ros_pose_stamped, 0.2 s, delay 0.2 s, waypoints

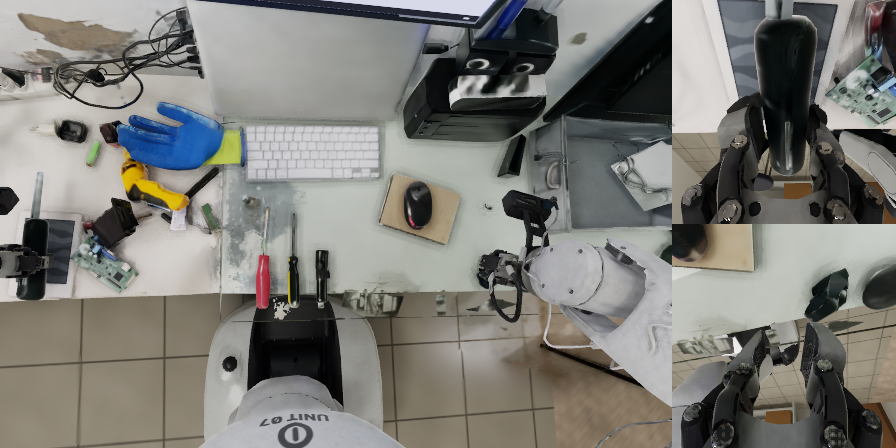R 289 -362 117, 8 -2 -100, -25 -97 0, 35. L 313 470 34, 4 0 -100, -3 -100 0, 35. Camera 303 1 757, 10 -12 -99, -2 -99 12
right_pose: {position: {x: 0.2887, y: -0.3618, z: 0.1172}, orientation: {x: 0.991, y: -0.128, z: 0.041, w: 0.003}}
right_gripper: {position: 0.0347}
left_pose: {position: {x: 0.3128, y: 0.4697, z: 0.0345}, orientation: {x: 1.000, y: -0.013, z: 0.022, w: 0.001}}
left_gripper: {position: 0.0352}

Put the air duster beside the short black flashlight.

right_pose: {position: {x: 0.2885, y: -0.3616, z: 0.1181}, orientation: {x: 0.991, y: -0.128, z: 0.041, w: 0.003}}
right_gripper: {position: 0.0357}
left_pose: {position: {x: 0.3148, y: 0.4696, z: 0.0665}, orientation: {x: 1.000, y: -0.013, z: 0.025, w: -0.001}}
left_gripper: {position: 0.0000}
